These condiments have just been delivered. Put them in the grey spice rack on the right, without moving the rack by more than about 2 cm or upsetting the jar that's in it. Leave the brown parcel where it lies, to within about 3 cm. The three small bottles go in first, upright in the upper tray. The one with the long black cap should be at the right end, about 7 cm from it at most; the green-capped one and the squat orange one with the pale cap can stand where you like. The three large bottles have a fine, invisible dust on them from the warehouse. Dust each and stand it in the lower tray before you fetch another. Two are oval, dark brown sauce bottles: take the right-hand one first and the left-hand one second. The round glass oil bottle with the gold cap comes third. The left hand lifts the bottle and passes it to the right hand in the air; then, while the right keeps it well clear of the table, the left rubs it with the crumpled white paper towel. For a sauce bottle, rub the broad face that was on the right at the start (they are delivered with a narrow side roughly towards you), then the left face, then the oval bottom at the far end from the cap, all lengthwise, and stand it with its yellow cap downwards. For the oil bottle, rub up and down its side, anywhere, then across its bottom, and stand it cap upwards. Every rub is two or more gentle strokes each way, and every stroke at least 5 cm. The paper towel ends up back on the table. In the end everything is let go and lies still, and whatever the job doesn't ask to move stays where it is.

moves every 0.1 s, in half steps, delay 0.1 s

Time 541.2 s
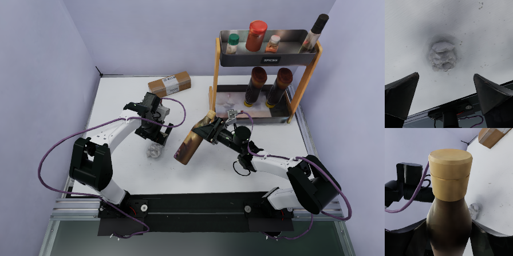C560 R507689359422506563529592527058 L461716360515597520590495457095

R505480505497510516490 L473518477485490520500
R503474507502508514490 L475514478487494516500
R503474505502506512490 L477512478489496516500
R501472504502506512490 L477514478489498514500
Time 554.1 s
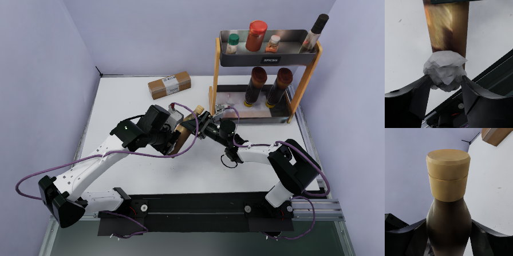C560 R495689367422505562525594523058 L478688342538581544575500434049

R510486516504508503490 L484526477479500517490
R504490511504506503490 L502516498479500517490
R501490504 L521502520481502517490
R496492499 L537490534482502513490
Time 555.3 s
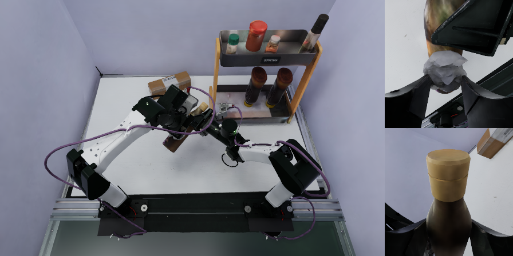C560 R498688371427504568526594522058 L490684355533586540576502435049

R495494493 L452534433491504505490
R498492498 L436542419491502505490
R507488509506504503490 L435544424489502508490
R513488520506508503490 L432552420486502512490
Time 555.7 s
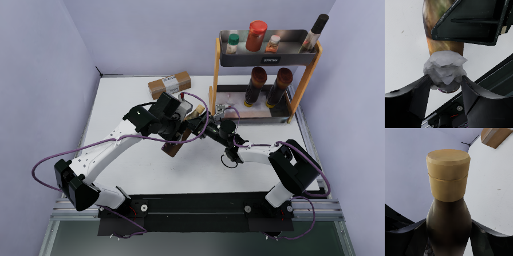C560 R495689367422505562525594523058 L484686348537582543575500434049

R516488525506512503490 L429556417483502515490
R514488525506512503490 L437552427481500515490
R513488522503512505490 L446546436479500517490
R511488520503510505490 L460540449479502519490
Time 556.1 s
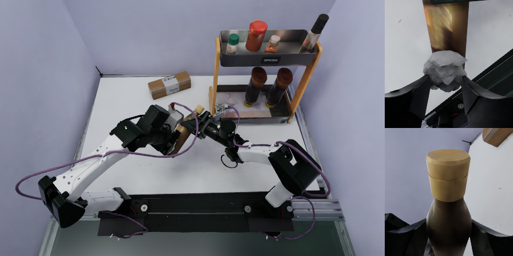C560 R495689367422505563525594524058 L478689342539581544575500434049

R510488516503508505490 L482528475479502519490
R504490511503506505490 L501514496481502517490
R501490504 L519502517481502517490
R496492499 L535490534481502515490
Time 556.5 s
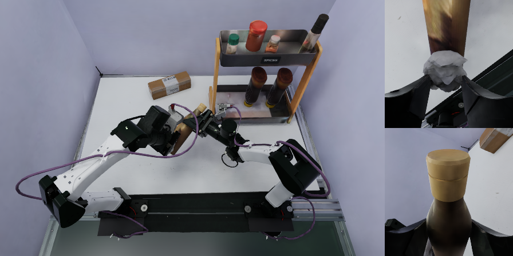C560 R498688371426504567526594523058 L479689344535583542576501435049

R493492495 L536486530486502510490
R488492486502492502490 L539480535489502506490
R485492483502490502490 L544476540491502505490
R485494483502490502490 L534482530491502505490
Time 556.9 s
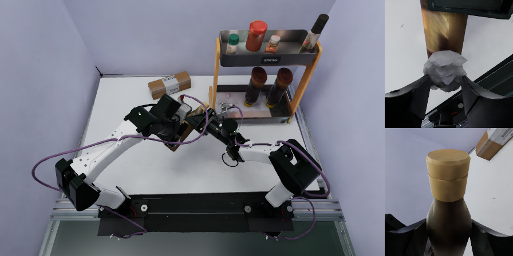C560 R499688372429504570526594521058 L485687350533585540576502435049

R485494483504490501490 L513466506491502505490
R486494484504490501490 L489448480489502504490
R488494486504490501490 L481440468491506503490
L476448460491508503490
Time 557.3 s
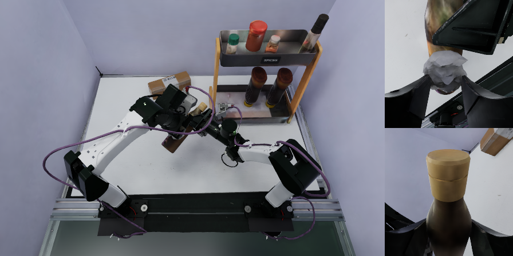C560 R496684370424499565520595524058 L488679354533585541576502435049

R512526502487502490490 L483458455494512501490
R518540501472502485490 L484456447494514499490
R525544498454502484490 L486444439496516497490
R531542495444500485490 L489436433499518496490
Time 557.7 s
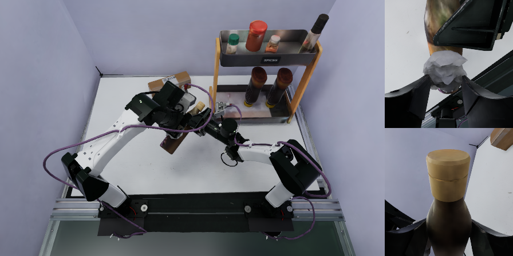C560 R495684367421503561519596520058 L488675352535585540575501433049

R538538492438502484490 L490440427496520497490
R544542493434502483490 L488446425496520499490
R546552489430502480490 L486452425494520501490
R545560483426500480490 L486454425494520501490
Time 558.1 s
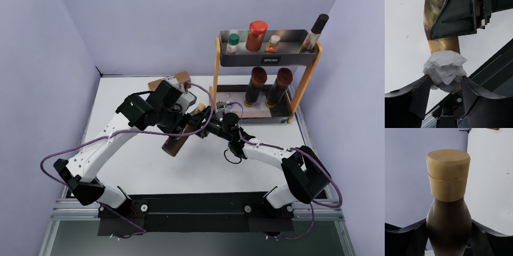C560 R497682365419515556519598502059 L489668347540582541570501429049

R547566475424500479490 L486452425494520499490
R548564467422498479490 L484452426494520499490
R549558461422498479490 L484454426494520499490
R548552455422496479490 L484456426496520501490
